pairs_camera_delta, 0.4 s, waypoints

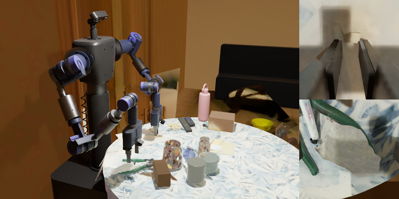R -85 286 1494, -1 94 35, -36 33 -87, 90. L 42 216 1890, 1 94 34, -24 33 -91, 16. Camera 878, 0 -94 -34

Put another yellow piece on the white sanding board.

R: position x=+0 y=+0 z=+0 | L: position x=+3 y=+5 z=+3 rotation rx=+0.2 ry=-0.3 rz=-0.1 grip=+15
